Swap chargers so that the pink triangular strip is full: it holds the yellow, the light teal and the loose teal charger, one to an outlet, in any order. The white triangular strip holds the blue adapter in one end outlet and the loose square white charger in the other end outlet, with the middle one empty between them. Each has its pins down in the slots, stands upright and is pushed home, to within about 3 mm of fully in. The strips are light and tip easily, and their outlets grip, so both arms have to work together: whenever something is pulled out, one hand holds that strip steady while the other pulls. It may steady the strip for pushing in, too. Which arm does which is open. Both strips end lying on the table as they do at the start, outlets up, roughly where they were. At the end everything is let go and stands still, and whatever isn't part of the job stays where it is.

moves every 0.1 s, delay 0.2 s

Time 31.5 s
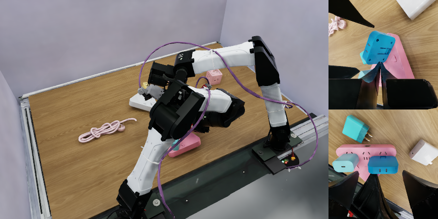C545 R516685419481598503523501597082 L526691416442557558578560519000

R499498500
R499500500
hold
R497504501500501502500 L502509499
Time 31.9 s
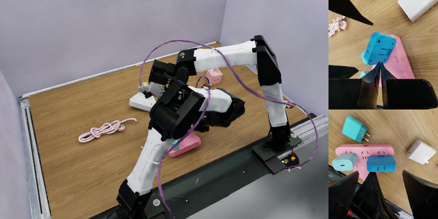C545 R516684419480598505522500597082 L526691416442556559578560519000

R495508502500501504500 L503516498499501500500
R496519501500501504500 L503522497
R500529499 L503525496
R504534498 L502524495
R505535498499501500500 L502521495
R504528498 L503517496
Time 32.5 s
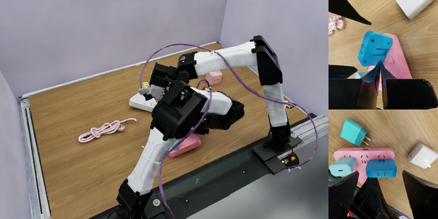C545 R516689419478597505523500597082 L526695416441556558577561518000

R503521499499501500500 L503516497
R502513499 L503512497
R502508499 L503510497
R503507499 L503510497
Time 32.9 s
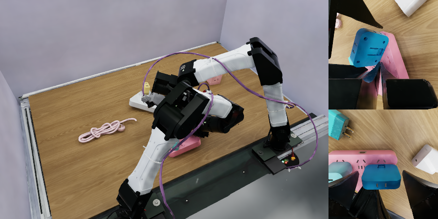C545 R517696419478597505523500597082 L526698416441556559577561518000

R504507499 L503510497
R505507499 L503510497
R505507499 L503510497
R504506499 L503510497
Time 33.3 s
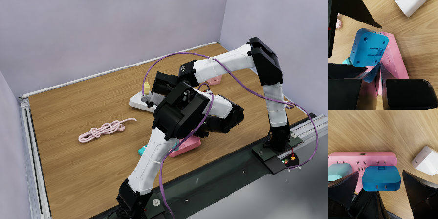C545 R517696419477597505523500597082 L526698416441555559577562518000

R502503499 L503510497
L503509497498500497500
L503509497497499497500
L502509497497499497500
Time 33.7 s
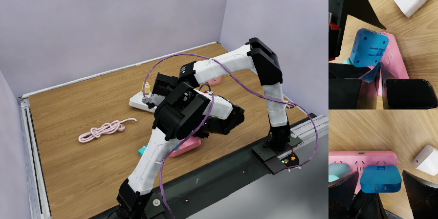C545 R518697419478598505523500597082 L526698416441554560576562519000

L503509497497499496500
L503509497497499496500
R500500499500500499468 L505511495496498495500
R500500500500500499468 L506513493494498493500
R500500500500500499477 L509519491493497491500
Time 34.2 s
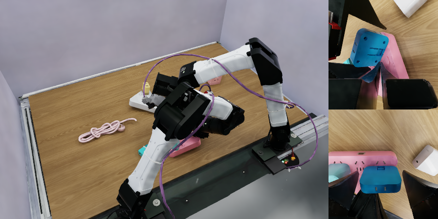C545 R518697419478598505523500597078 L526698416441553561576563519000

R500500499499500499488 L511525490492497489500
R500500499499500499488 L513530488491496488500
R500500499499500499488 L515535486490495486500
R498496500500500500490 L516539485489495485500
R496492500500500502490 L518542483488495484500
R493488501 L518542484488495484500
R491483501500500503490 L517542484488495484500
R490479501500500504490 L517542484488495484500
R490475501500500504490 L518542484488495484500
